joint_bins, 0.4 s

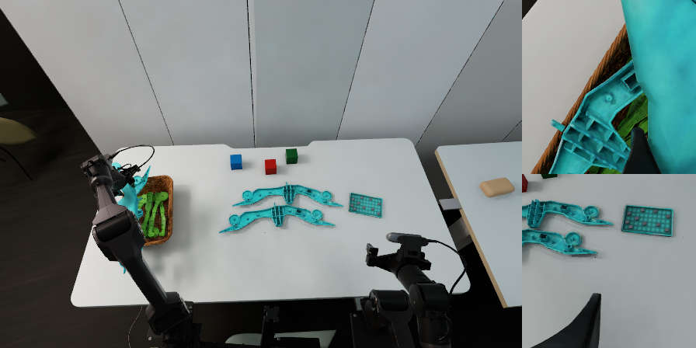R joints -7 13 -29 0 63 4, 128 -319 258, 72 -4 -70, -13 -99 -7, 100. L joints 29 121 -105 -8 64 -9, 437 518 182, 24 3 -97, 62 -78 13, 40. Camera -147 49 1095, 56 -2 -83, -6 -100 -2

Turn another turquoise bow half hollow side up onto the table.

135 175 119 129 124 149 158 122 103 145 102 130 158 0
